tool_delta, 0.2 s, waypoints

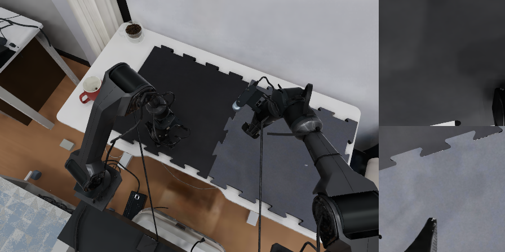R 209 700 292, -6 98 19, 66 -10 75, 88. L -122 932 286, -15 98 -16, 72 0 -69, 0. Camera 964, 0 93 36, 100 0 0

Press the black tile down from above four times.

R478499473496500509499 L511499507500503501500
